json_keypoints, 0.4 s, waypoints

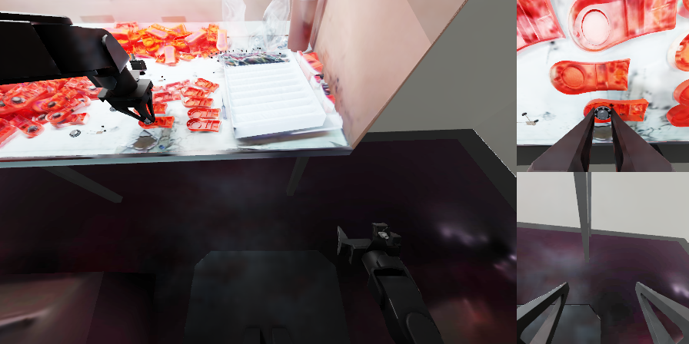R 326 -262 -167, 83 -7 -55, 1 -99 14, 99. L 584 328 21, 1 -1 -100, 0 -100 1, 23. Base. Camera 220 23 353, 50 1 -87, 0 -100 -1
{"right": {"points": [225.5, -253.9, -101.4, 325.1, -203.6, -175.3, 326.2, -321.1, -158.6]}, "left": {"points": [582.6, 329.3, 140.9, 583.8, 306.9, 21.0, 584.0, 350.1, 20.7]}, "base": [0.0, 0.0, 0.000]}

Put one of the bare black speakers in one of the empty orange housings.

{"right": {"points": [226.2, -253.9, -100.8, 324.9, -203.5, -176.0, 326.7, -320.9, -158.5]}, "left": {"points": [581.8, 331.0, 138.2, 583.5, 315.5, 18.4, 583.6, 344.6, 18.1]}, "base": [-0.2, 0.5, 0.000]}
